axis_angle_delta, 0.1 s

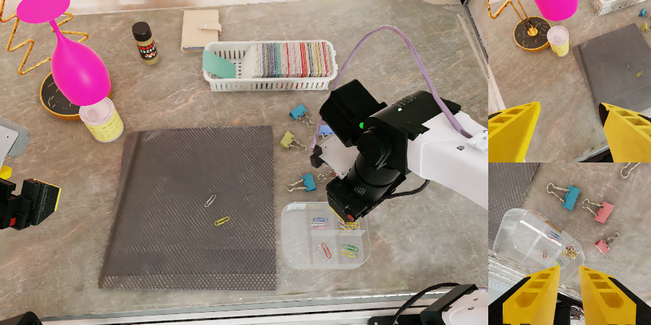R 205 -194 89, 1 1 -100, 57 -82 0, 25. L 235 304 166, 52 -25 -82, -42 -91 1, 79. Camera -21 -11 703, 45 -1 -89, -5 -100 -1

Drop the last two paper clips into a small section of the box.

right position: 0.1 3.8 0.9; rotation: -0.05 0.03 1.00 14.2; gripper: 3.5
left position: 0.0 0.0 0.0; rotation: -0.65 0.73 -0.21 0.1; gripper: 8.0
